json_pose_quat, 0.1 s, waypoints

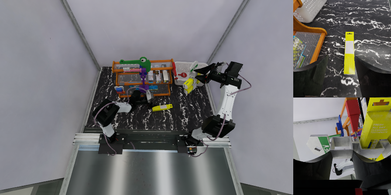R 360 -284 397, 68 67 -29, -17 -24 -96, 47. L 293 -34 115, 23 -95 -22, -97 -22 -7, 66. Camera -152 17 975, 49 2 -87, 3 -100 -1
{"right": {"position": [0.360, -0.284, 0.397], "rotation": [0.546, -0.748, 0.291, -0.243], "gripper": 0.047}, "left": {"position": [0.293, -0.034, 0.115], "rotation": [0.367, 0.597, -0.504, 0.506], "gripper": 0.066}}

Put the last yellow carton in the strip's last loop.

{"right": {"position": [0.349, -0.275, 0.404], "rotation": [0.568, -0.743, 0.278, -0.218], "gripper": 0.001}, "left": {"position": [0.273, -0.036, 0.089], "rotation": [0.393, 0.593, -0.516, 0.477]}}
